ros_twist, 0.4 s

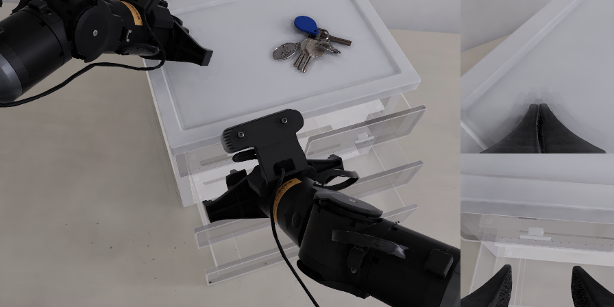R 257 -28 200, 61 31 -73, 45 -89 -1, 46. L 438 91 242, 64 -32 -70, -45 -90 0, 0. Camera 7 -19 697, 48 4 -88, 9 -100 0

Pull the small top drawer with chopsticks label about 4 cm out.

right_twist: {linear: {x: 0.019, y: 0.017, z: 0.000}, angular: {x: 0.01, y: -0.03, z: -0.07}}
right_gripper: {position: 0.046}
left_twist: {linear: {x: 0.000, y: 0.000, z: 0.000}, angular: {x: 0.00, y: 0.00, z: 0.00}}
left_gripper: {position: 0.000}
